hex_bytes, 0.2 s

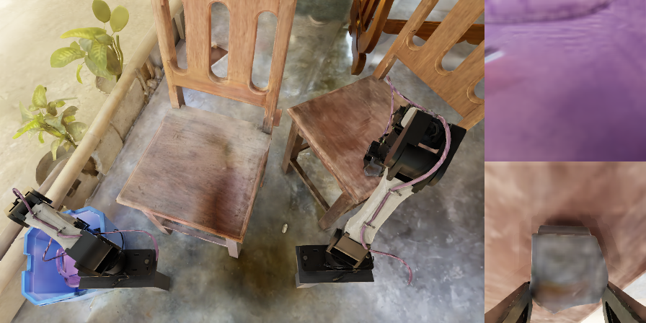R 436 845 423, -8 99 -13, 85 0 -52, 49. L -584 1257 265, 14 99 0, -26 4 96, 5. Camera 1367, 0 88 47, 100 0 0

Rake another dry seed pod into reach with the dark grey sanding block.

8008008008008008008048038057FB800800800FFF
